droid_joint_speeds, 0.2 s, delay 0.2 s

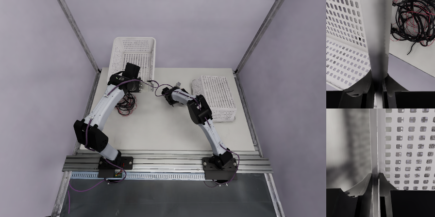R joints 35 148 116 -64 70 18, 445 -184 47, 51 -79 -33, 2 -38 93, 11. L joints -22 90 93 -58 -13 73, 384 229 265, 60 0 -80, -80 1 -60, 8. Camera -174 28 972, 50 0 -87, 1 -100 0

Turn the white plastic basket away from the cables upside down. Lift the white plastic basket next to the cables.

[0.02, -0.16, 0.09, -0.12, -0.23, 0.03, 0.73, 0.00, 0.00, 0.00, 0.00, 0.00, 0.00, 1.00]
